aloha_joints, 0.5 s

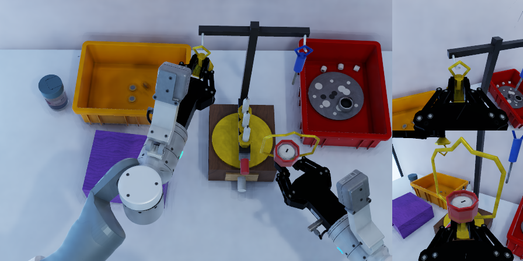R joints 5 42 -30 -122 38 14 -7, 466 -50 195, 80 59 -12, 60 -80 0, 17. L joints -43 41 47 -111 -61 21 34, 597 101 300, 95 -29 -11, -30 -96 -1, 14. Camera 97 94 1056, 44 1 -90, 3 -100 0
[-0.758, 0.709, 0.820, -1.946, -1.063, 0.373, 0.589, 0.19, 0.088, 0.729, -0.528, -2.123, 0.657, 0.251, -0.122, 0.23]

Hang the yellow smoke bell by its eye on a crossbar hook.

[-0.773, 0.683, 0.839, -1.877, -1.039, 0.347, 0.549, 0.00, 0.088, 0.729, -0.527, -2.123, 0.657, 0.251, -0.122, 0.00]
